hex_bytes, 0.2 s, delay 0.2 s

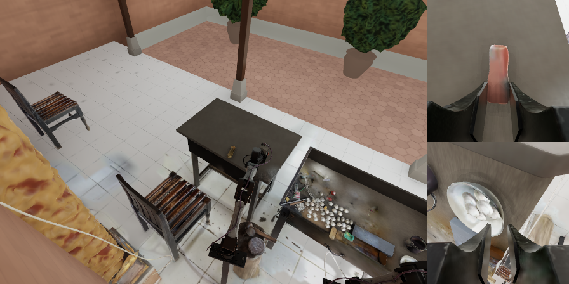R 1066 1334 302, 28 87 40, -37 48 -80, 21. L 373 1297 1085, 61 30 74, 77 1 -64, 27. Camera 1379, 0 72 69, 100 0 0

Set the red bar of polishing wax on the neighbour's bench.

7EE80982B7FF7E2805C257D080480B800800800FFF
